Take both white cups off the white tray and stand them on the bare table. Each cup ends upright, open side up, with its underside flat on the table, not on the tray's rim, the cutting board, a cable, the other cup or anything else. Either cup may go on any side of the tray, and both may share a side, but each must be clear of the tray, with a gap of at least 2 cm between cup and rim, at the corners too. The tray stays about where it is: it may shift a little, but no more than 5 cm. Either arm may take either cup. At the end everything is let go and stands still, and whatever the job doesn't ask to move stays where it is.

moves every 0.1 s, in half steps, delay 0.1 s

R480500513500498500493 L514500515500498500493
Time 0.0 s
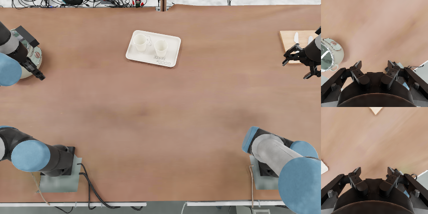C570 R637675350497600498575501433085 L375674354499600497573498432085

R459500525500496500493 L529500527500496500493
R418504553501492502486 L559504555501492498486
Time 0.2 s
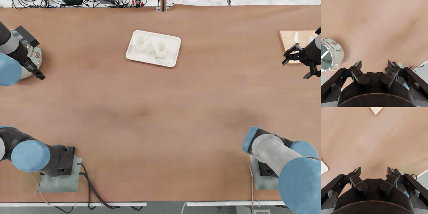C570 R636675351497600498575501434085 L376674355499600497574498432085

R384506574501490502486 L583508579499488498486
R351512596501484502485 L609514603499484498483
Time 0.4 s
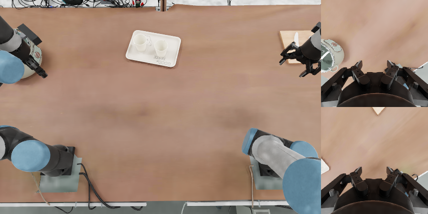C570 R631675354497600498576501435078 L380674358500600497575498434078

R328518610501480502486 L627518621499480496486
R314524616503474505485 L639526631499474496484
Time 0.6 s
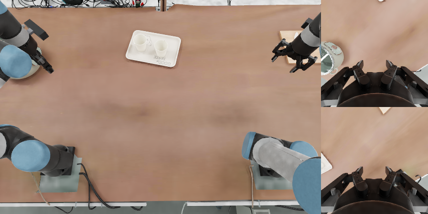C570 R622675361496600499578502437071 L386674365501600497577498436071

R306528620503472505486 L643530636499472496486
R304534621503468505485 L647538639498468493484
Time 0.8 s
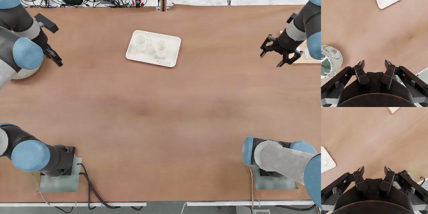C570 R611676368496600499581503442064 L395676373502600497581497441064

R301538623502466507486 L647542639498464493486
R303544623504462507485 L647548639498462493483
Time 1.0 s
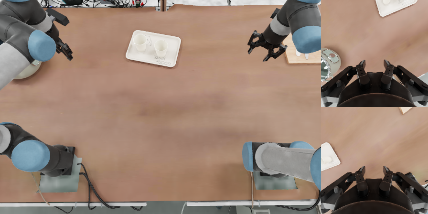C570 R599678375495600499585504447057 L403678381503600497584496446058

R303548623504460507486 L647552639498460493486
R304554621504460507489 L645558639498458493486
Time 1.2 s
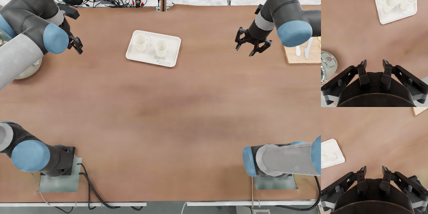C570 R588681383493600500589506454050 L412680390505600497588494454051

R304558621504458507490 L645562639498458493489
R306564620504458507500 L643568636498458493494
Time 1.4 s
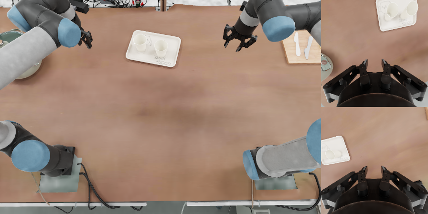C570 R573684392491600500593508464042 L423684401507600497593492464042

R307568618504458507500 L643572636498458493500
R309574617505460506500 L642578634498460493500
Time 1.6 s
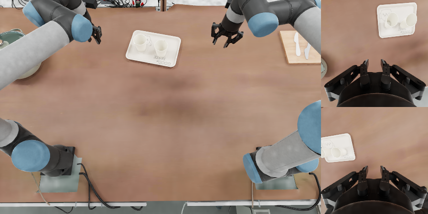C570 R565687398490599500595510470040 L429687407509600498595491470040

R309578617505462506500 L641584631498460493500
R312586615503464505500 L637592628498464493500
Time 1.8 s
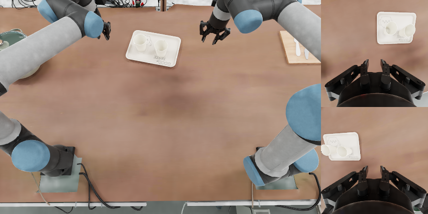C570 R553691405489599501597511478040 L438691415510599498597490478040

R314592614503466505500 L634600625498466493500
R323602606503470505500 L625606614497470495500
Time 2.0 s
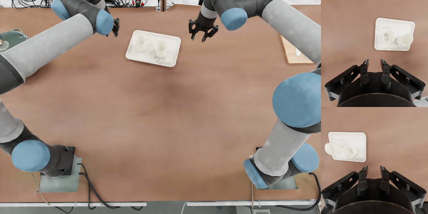C570 R542696412488599501598512486040 L446697423512599499598488486040

R331608600503474505500 L617610605499472496500
R354612584501478504500 L598608585499478496500
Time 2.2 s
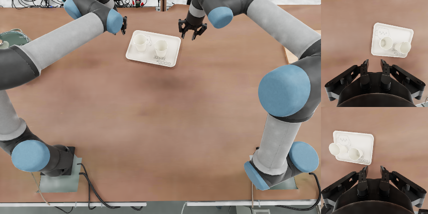C570 R529703421486599501599514493040 L455704431513599500599487493040

R375612569501482502500 L580606567499482498500
R409600548499488502500 L558594544499488498500
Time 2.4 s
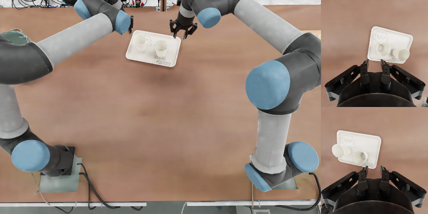C570 R523708424486599500599514496040 L459709435514599500599486497040

R437588531500492500500 L541580529498492499500
R459564517 L525558516
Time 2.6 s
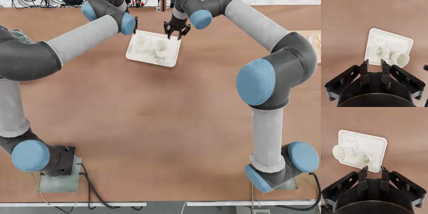C570 R517715428485599500599515499040 L463715438514599500599486499040

R477544508 L515540506
R489526503 L508524502
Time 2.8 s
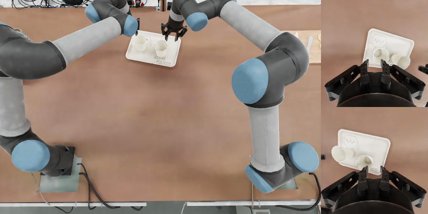C570 R516717428485599500599515499040 L463717439514599500599486500040

R494516500 L504516499
R496510499 L502510499
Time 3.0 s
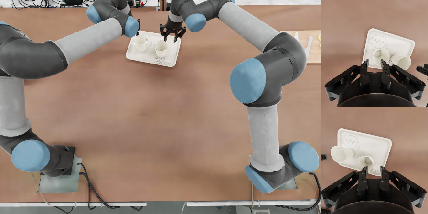C570 R515718428485599500599515499040 L464718439514599500599486500040

R499508498 L502508499
R499506498 L502506499
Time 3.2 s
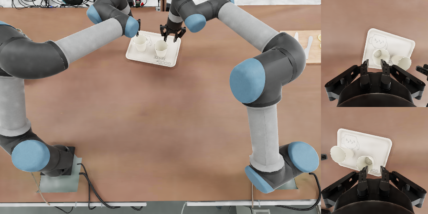C570 R515719428485599500599515500040 L464718439514599500599486500040

R501504498 L501504498
L500502500
